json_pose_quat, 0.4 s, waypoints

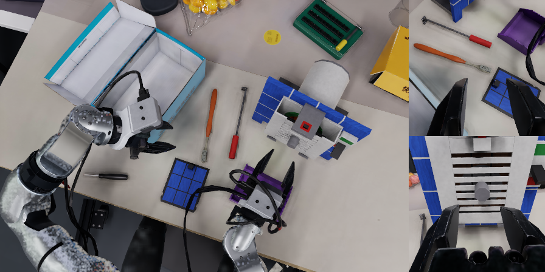R 330 -70 130, 99 -13 0, -13 -99 1, 42. L 288 149 139, 36 -66 -66, -84 -53 8, 36. Camera 140 12 807, 25 11 -96, 39 -92 0
{"right": {"position": [0.330, -0.070, 0.130], "rotation": [0.051, 0.707, -0.043, 0.704], "gripper": 0.042}, "left": {"position": [0.288, 0.149, 0.139], "rotation": [0.230, 0.805, -0.426, 0.344], "gripper": 0.036}}

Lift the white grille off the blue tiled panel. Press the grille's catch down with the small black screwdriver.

{"right": {"position": [0.330, -0.070, 0.129]}, "left": {"position": [0.282, 0.135, 0.120], "rotation": [0.133, 0.801, -0.531, 0.242]}}
